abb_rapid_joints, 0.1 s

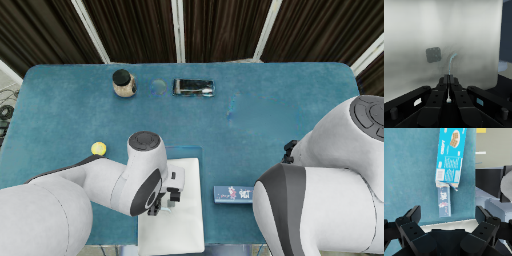R joints 0 -40 0 -154 -1 112 46, 323 -258 299, -4 -1 -100, -100 2 4, 85. L joints -24 4 -5 -154 -12 140 28, 283 71 58, -33 2 -94, -94 1 33, 2. Camera 211 -55 876, 38 3 -92, 5 -100 -2
T_ROB_R: MoveAbsJ [-0.4,-39.7,-0.3,-153.8,-1.1,111.8,45.7], vmax, fine, tool0;
T_ROB_R: g_MoveTo 84.9;
T_ROB_L: MoveAbsJ [-23.6,4.4,-5.0,-153.5,-12.3,139.7,27.6], vmax, fine, tool0;
T_ROB_L: g_MoveTo 1.6;

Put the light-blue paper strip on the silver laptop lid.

T_ROB_L: MoveAbsJ [-24.2,8.8,-5.9,-151.7,-14.4,142.8,27.8], vmax, fine, tool0;
T_ROB_L: g_MoveTo 0.2;
